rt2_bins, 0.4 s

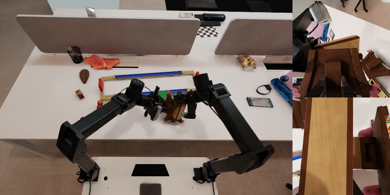R 325 -140 227, 33 47 -82, -17 88 43, 31. L 289 -68 238, 2 -93 -37, -43 33 -84, 22. Camera -93 41 915, 53 -2 -85, 0 -100 2

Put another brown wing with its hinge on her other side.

0 121 121 129 106 142 86 255 121 128 132 148 110 169 255
